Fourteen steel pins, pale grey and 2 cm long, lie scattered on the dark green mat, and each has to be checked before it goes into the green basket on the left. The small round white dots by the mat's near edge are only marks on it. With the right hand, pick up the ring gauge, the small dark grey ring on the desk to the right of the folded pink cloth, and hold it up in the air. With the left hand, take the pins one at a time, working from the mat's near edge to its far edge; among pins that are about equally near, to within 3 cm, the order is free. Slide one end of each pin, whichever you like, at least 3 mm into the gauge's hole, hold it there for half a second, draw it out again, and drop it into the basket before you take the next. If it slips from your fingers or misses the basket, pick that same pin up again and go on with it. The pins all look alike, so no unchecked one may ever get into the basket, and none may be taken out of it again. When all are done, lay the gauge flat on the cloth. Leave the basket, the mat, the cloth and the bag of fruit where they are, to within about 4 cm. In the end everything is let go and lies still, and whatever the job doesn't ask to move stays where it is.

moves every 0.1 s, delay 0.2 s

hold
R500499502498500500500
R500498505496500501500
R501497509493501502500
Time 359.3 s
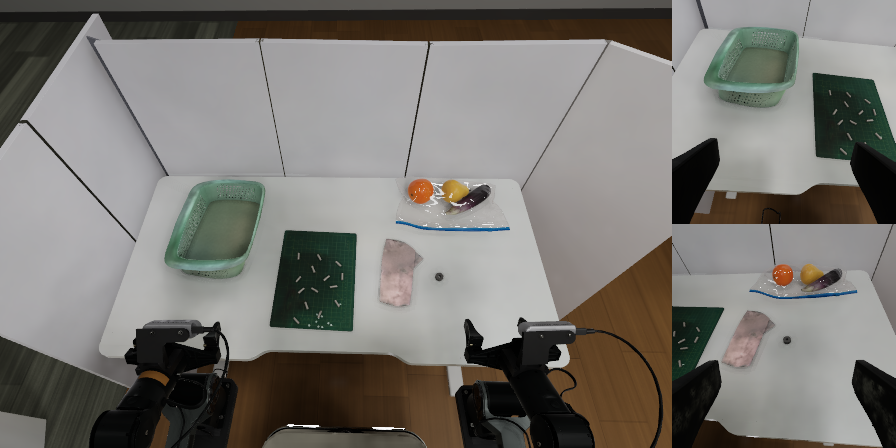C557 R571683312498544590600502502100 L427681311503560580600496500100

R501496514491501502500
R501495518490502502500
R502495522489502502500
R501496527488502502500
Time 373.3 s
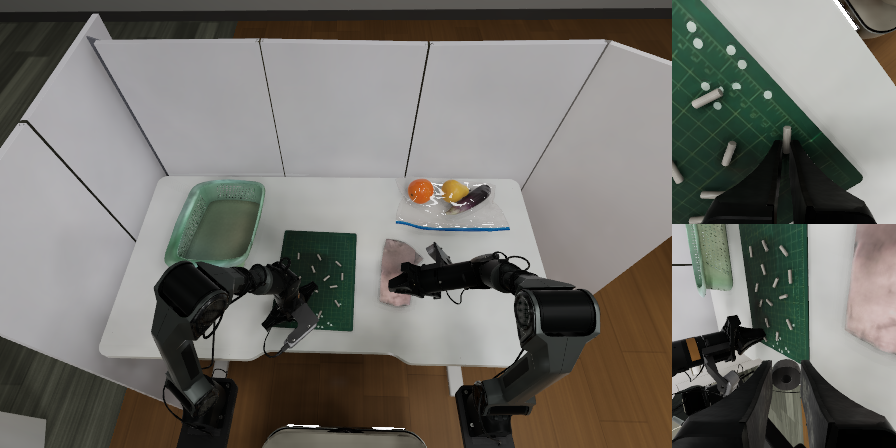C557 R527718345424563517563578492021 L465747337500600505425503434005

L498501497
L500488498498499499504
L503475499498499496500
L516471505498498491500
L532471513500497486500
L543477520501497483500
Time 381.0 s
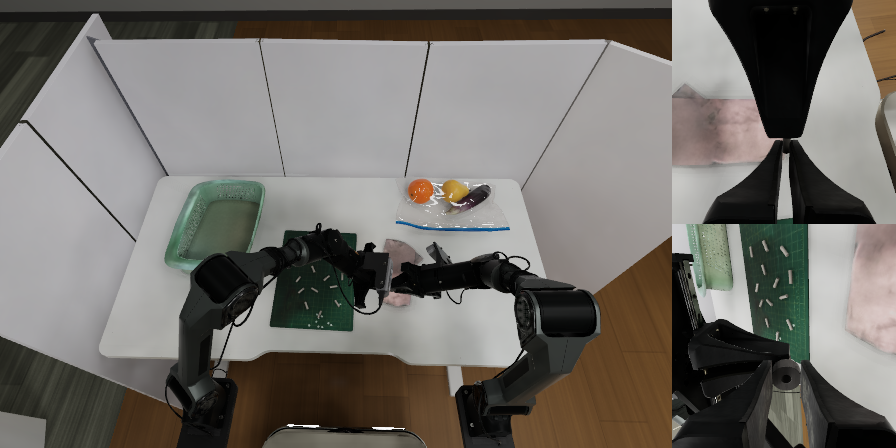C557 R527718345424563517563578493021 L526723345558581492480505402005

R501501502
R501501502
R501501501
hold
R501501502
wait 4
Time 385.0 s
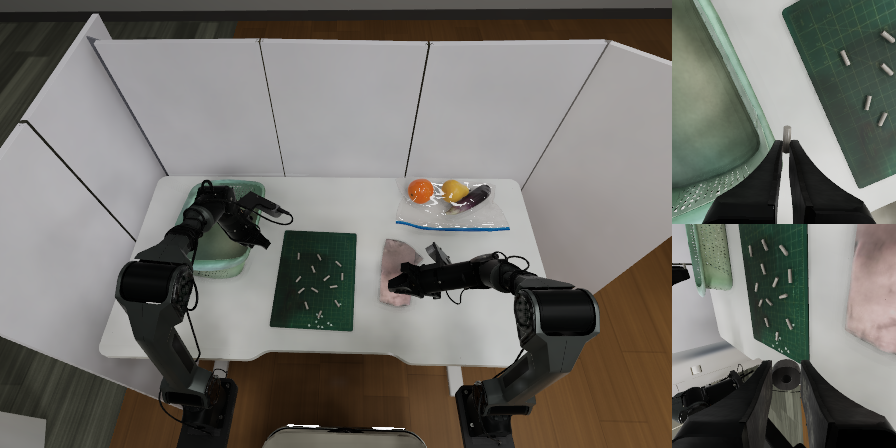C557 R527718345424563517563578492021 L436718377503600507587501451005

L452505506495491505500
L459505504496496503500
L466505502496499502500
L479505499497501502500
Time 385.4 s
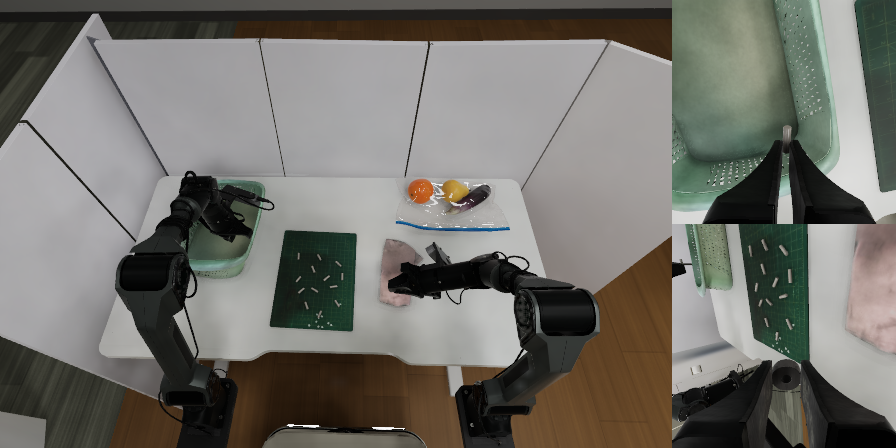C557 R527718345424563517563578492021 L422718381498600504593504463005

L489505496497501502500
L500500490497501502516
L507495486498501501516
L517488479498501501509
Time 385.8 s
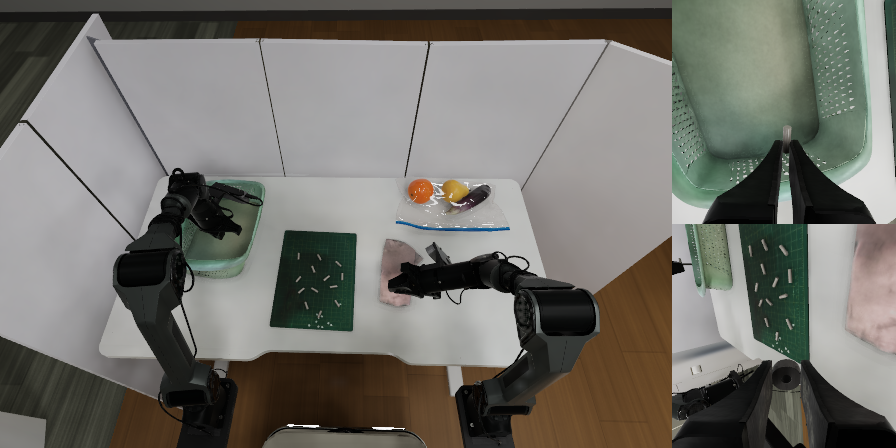C557 R527718345424563517563578492021 L418718382497600503593504463007

L525482474
L518488479
L508495485
L500502489497499502500
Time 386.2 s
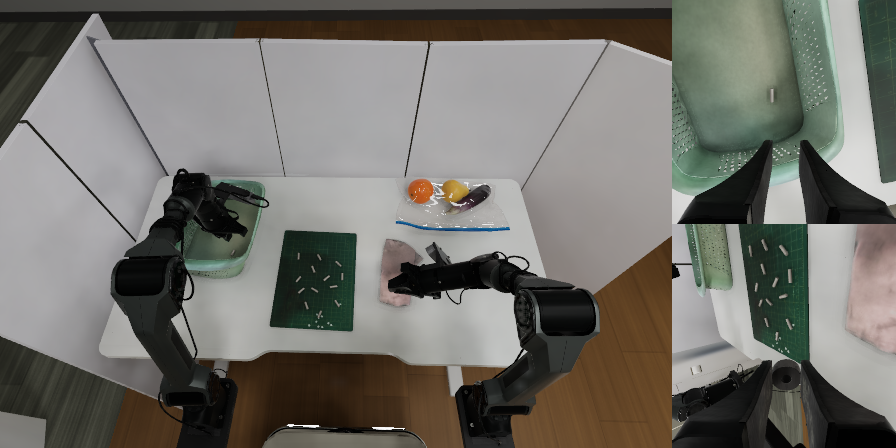C557 R527718345424563517563578492021 L425712378498600504592504462019

L498504490497499502500
L497503491498500502500
L497503492
L498502494
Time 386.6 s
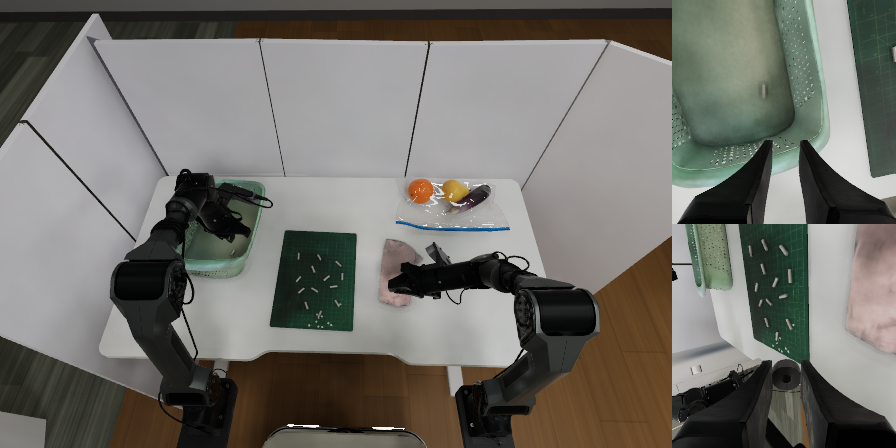C557 R527718345424563517563578492021 L426712377497600503593504463019

L499501496
L500501498
hold
hold
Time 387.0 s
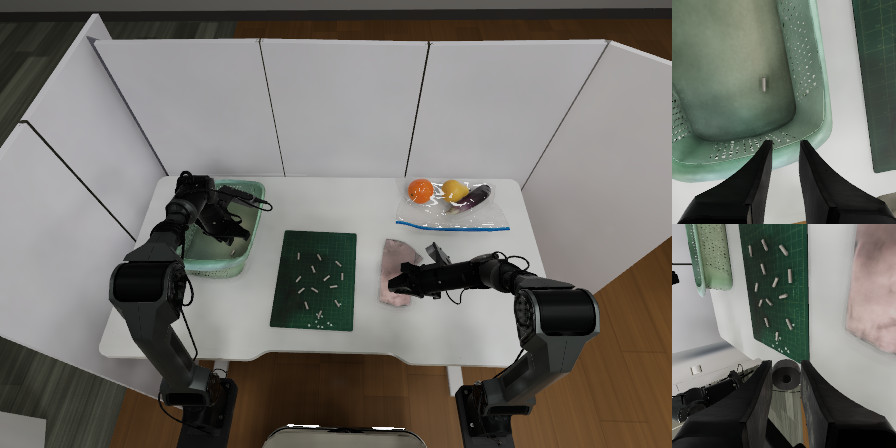C557 R527718345424563517563578492021 L425713375496600502592505462019

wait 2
L505502500
L519509498499500499500
L540518495
L560528489499499499500
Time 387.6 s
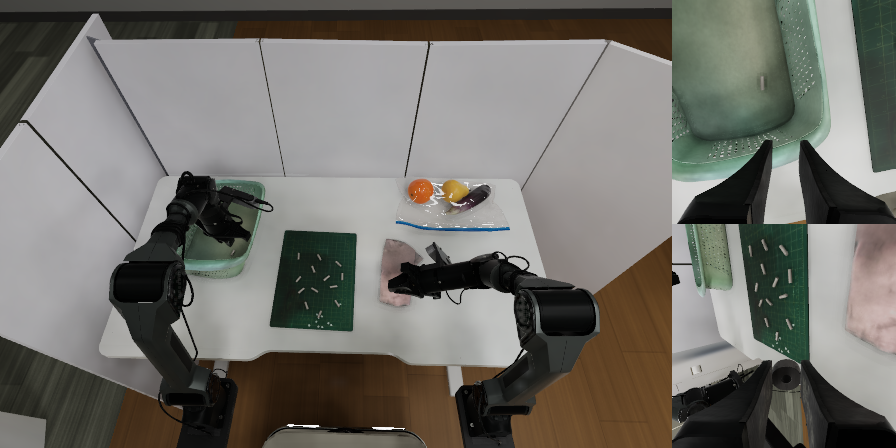C557 R527718345424563517563578492021 L426713375496600501592504462019

L576538480498499499500
L585544469497498499500
L586547457497498499500
L581547447498497499500
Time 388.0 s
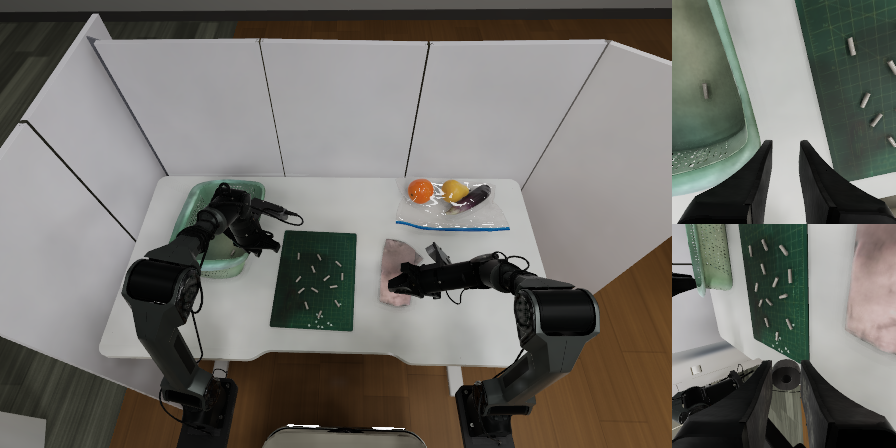C557 R527718345424563517563578492021 L450723367496600499592503461019

L571544439498497500500
L558540438498497500500
L545534442
L531527453
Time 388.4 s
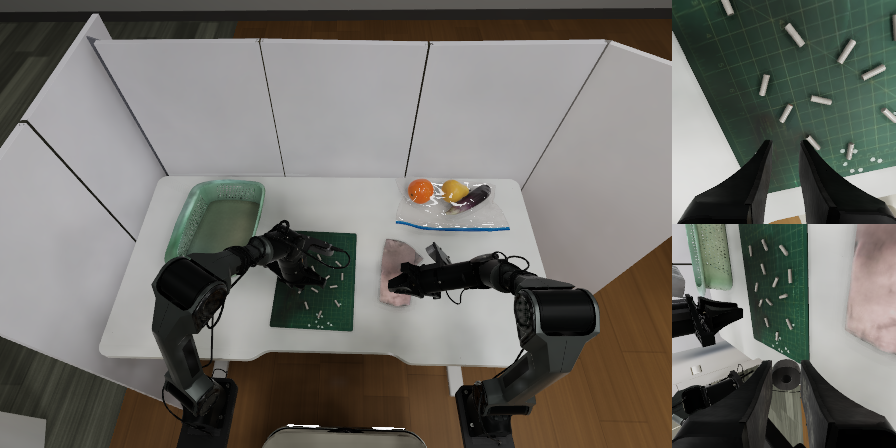C557 R527718345424563517563578492021 L472735349496600496592502462019

L519519469500498501500
L509511486
L503507496
L500505500
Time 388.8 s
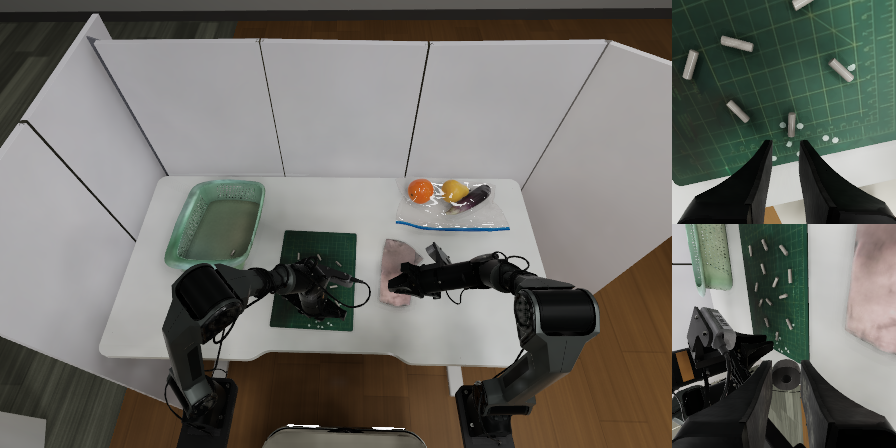C557 R527718345424563517563578492021 L482742334495600496593503463019

L500505500
L500505500
L500505500
L500504500
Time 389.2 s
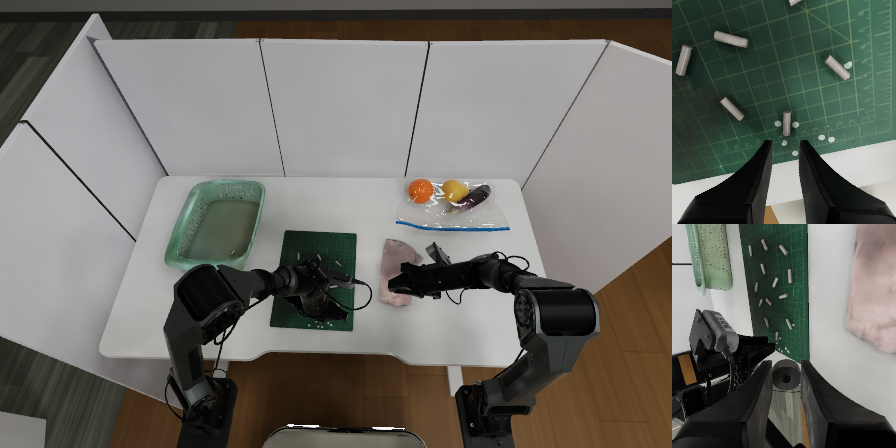C557 R527718345424563517563578492021 L482743334495600496593503464019

L500502500
hold
hold
hold
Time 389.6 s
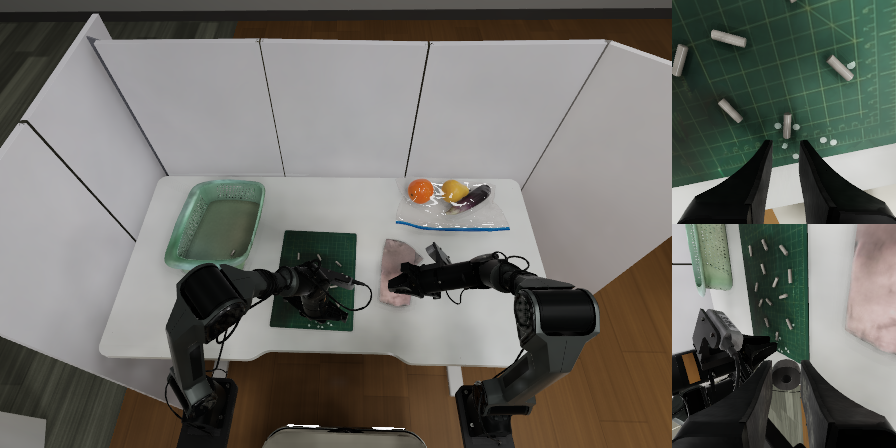C557 R527718345424563517563578492021 L482744334495600496593504464019

L501502502
L502504504500499500500
L502504504
L502504504
L503505505
L503504505
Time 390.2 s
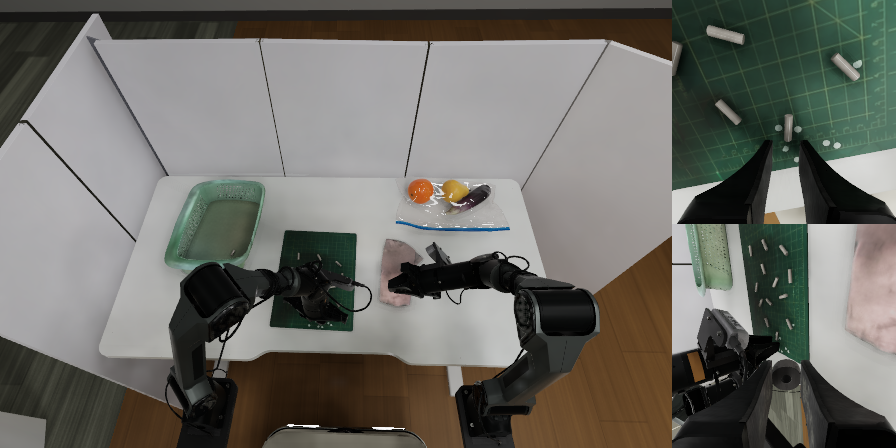C557 R527718345424563517563578492021 L482746333494600495593504464019

L502502504
L501500504
L501500504
L502500504
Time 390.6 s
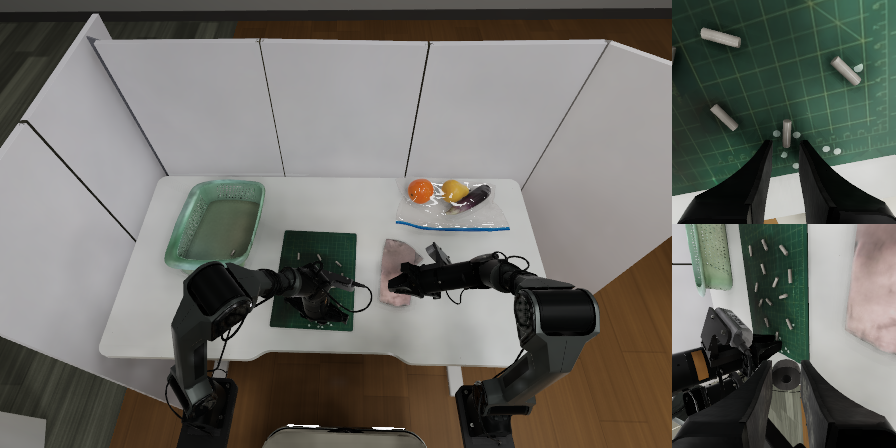C557 R527718345424563517563578492021 L482747334494600495593504464019

L501500504
L501500503
L502500503
L502500503
L501500502
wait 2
L500500501500499499494
L500500501500499499494
L500500500500500500490
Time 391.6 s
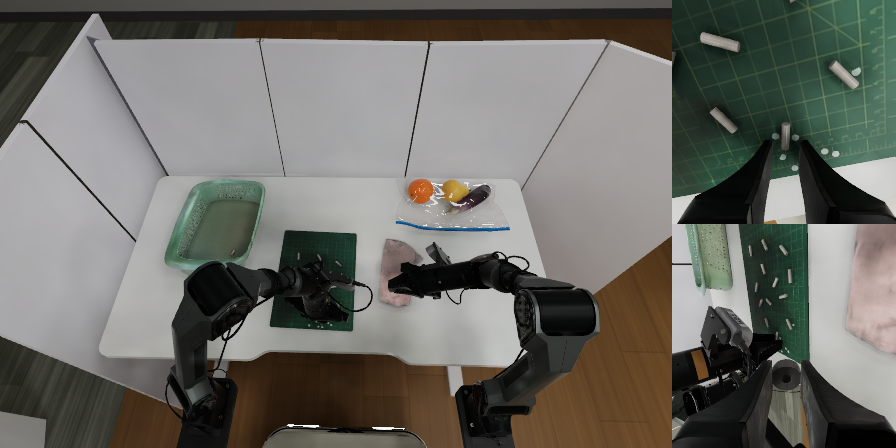C557 R527718345424563517563578492021 L483747334494600496593504464018

L500500499500500500492
L501500499500500500494
L502500498499501500495
L501500498
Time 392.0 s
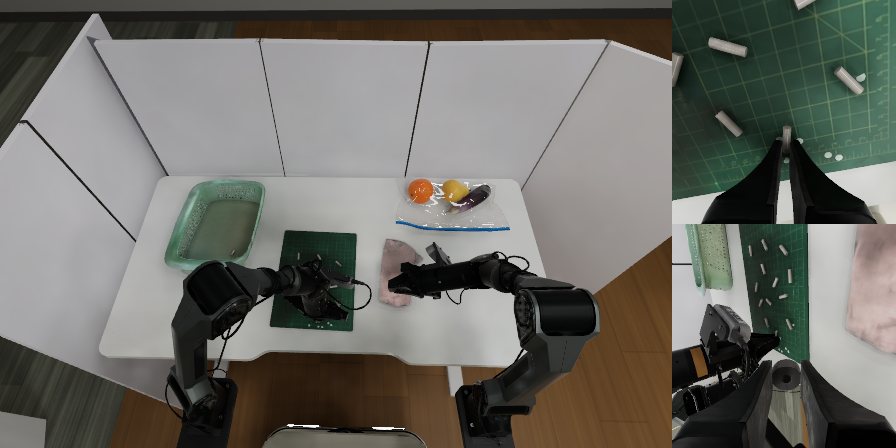C557 R527718345424563517563578492021 L482747335494600496594504466005

L501500498
L501500497499500500504
L502491498501505498500
L502481498502509497500
L505477500504515495500
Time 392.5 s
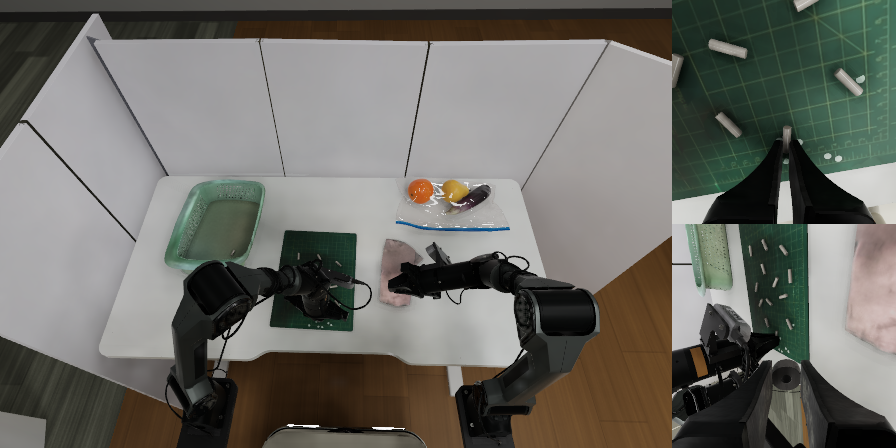C557 R527718345424563517563578492021 L482747335494600496594504465005

L506477499505519495500
L507482499506522495500
L509485499506523494500
L512488500507524494500
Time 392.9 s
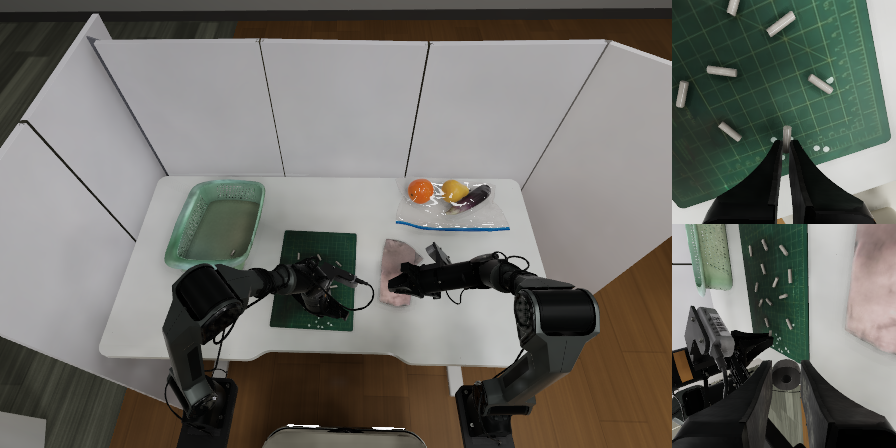C557 R527718345424563517563578492021 L485741337500600501587501451005

L514489501507524493500
L515491501507524493500
L516491501507524493500
L515491502507523493500
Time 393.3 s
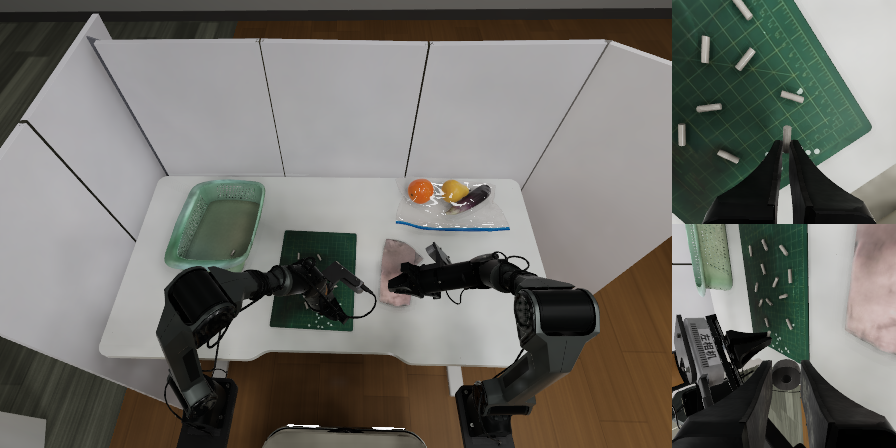C557 R527718345424563517563578492021 L489739339509599508572499430005

L515491502507523494500
L514491503507523493500
L514491504507523493500
L515491505507522493500
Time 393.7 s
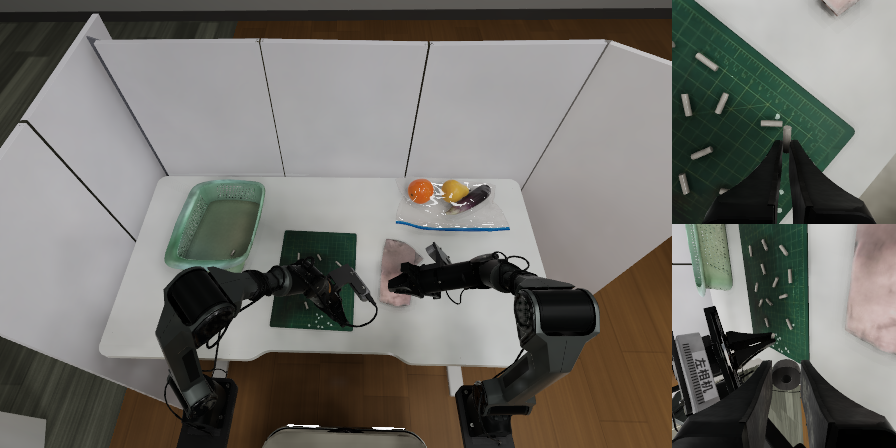C557 R527718345424563517563578492021 L495737341520597512548501412005

L516492504507522493500
L516492505507523493500
L517492505507523493500
L517492505507523493500
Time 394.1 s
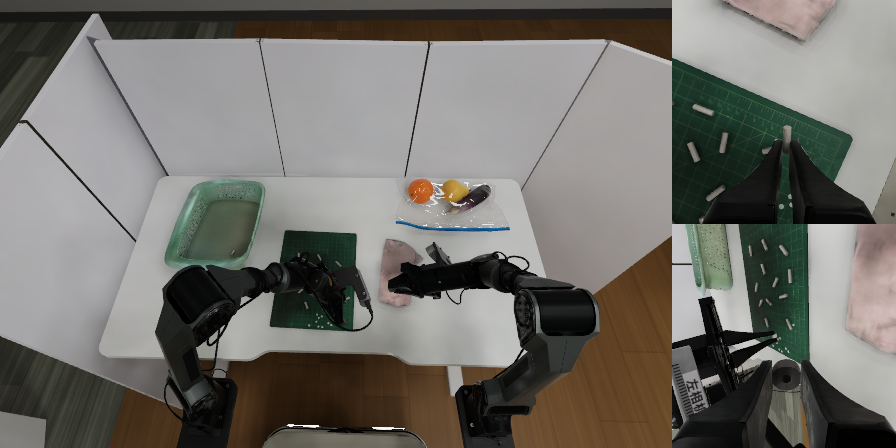C557 R527718345424563517563578492021 L500736343531594513524505403005

L517492505507523493500
L517492504507523493500
L517492503506523493500
L517492501505524493500
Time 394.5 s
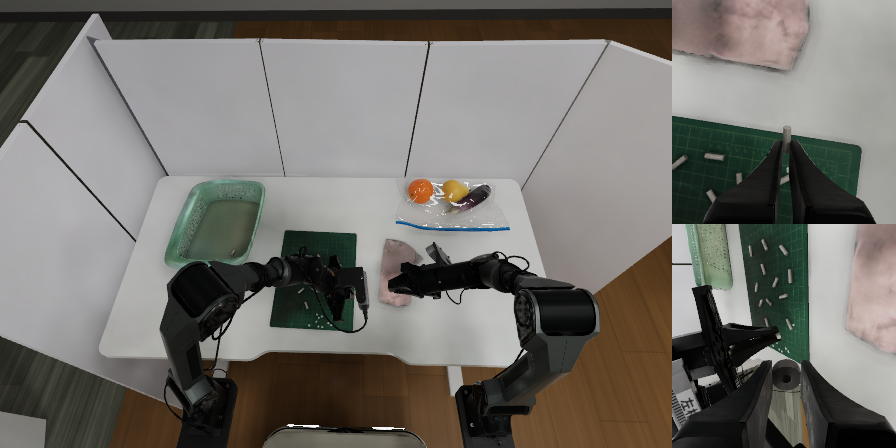C557 R527718345424563517563578492021 L505734346542590512500514401005

L518491499505524493500
L518491497505524492500
L518490497505524492500
L518489495505524492500
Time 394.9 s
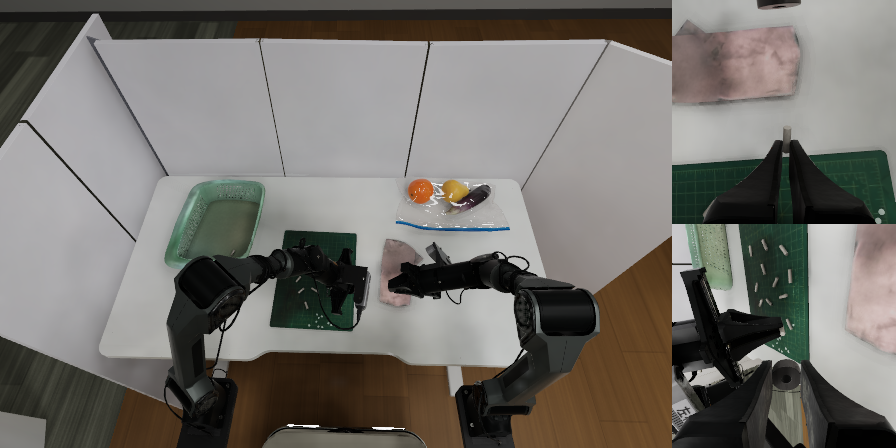C557 R527718345424563517563578492021 L510733349549587509479522405005

L518487495504524493500
L516487493504523493500
L514487492503521493500
L514486490501514495500
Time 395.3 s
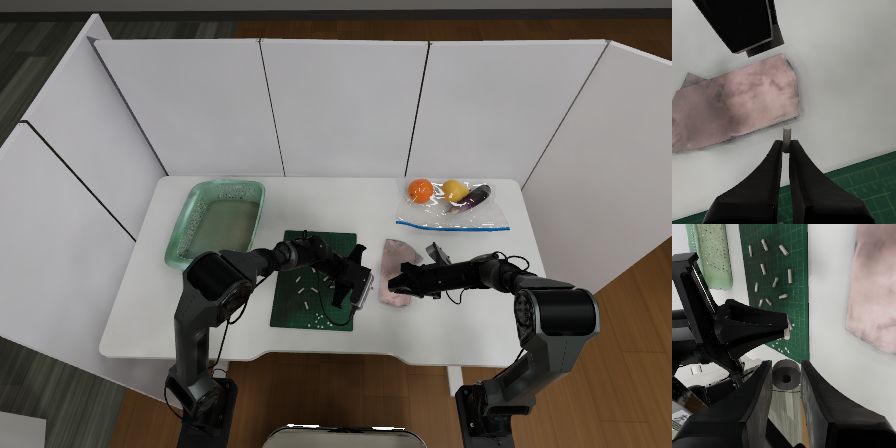C557 R527718345424563517563578492021 L515731350557582502458531415005

L515485490499508497500
L514485490498504498500
L513487488497503499500
L508492488497502500500
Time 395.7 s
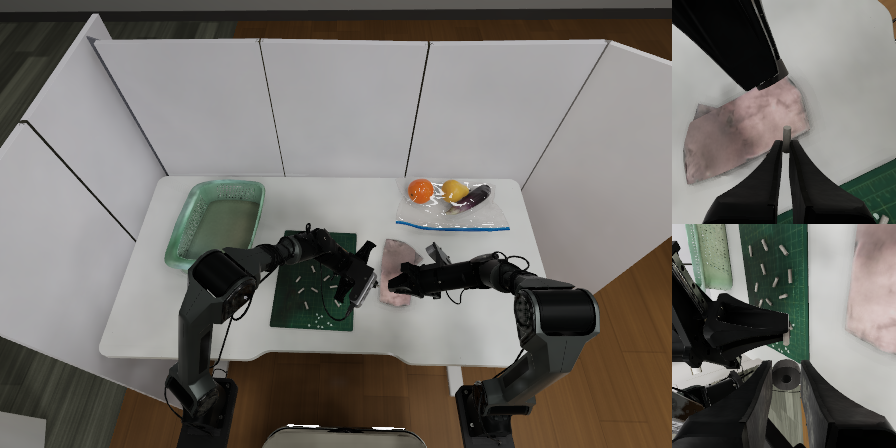C557 R527718345424563517563578492021 L520728351560580498449537422005

L505495488497502500500
L502496489497502500500
L502496490497502500500
L502496490497502500500
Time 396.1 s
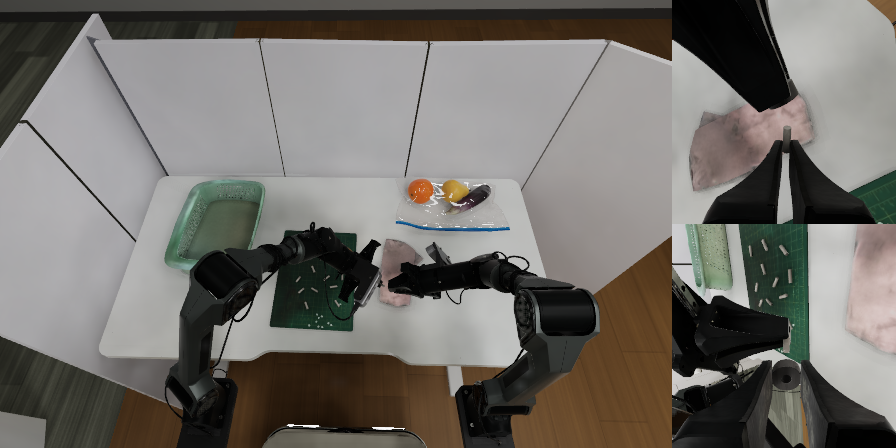C557 R527718345424563517563578492021 L522726350560580497449536422005

L502496490498503500500
L502496491498502499500
L501496495
L501496498
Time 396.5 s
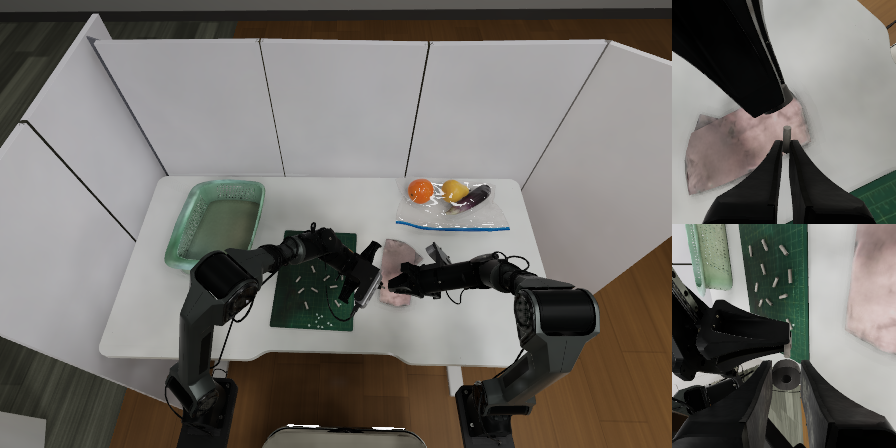C557 R527718345424563517563578492021 L522726349560580495448535422005

L500497499
L500497499
L500498500
hold
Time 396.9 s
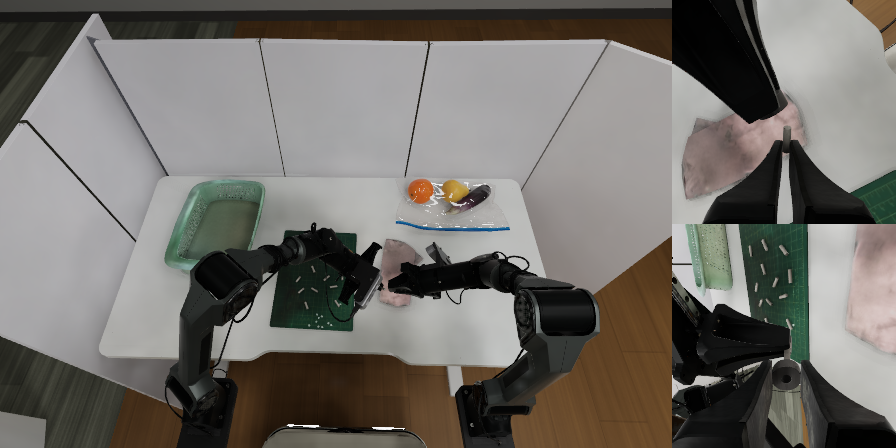C557 R527718345424563517563578492021 L522726348560580494447534422005

hold
hold
hold
hold
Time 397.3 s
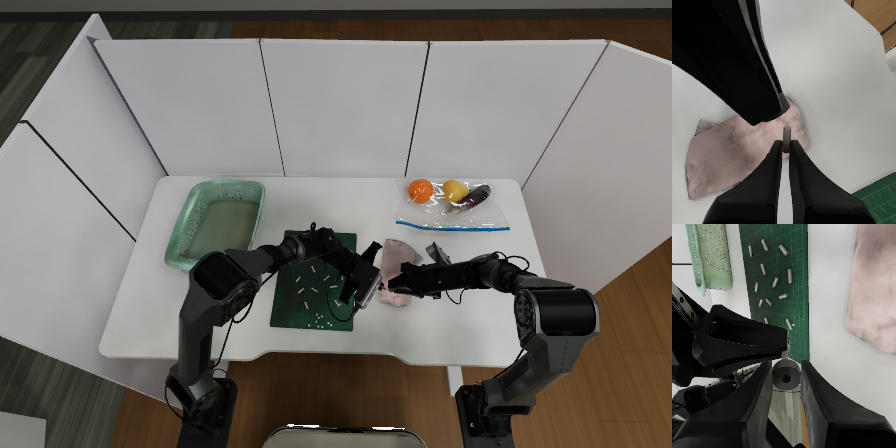C557 R527718345424563517563578492021 L522725348561579494447535422005

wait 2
L504497499
L507494498
L509493498
L509492499
L508492500
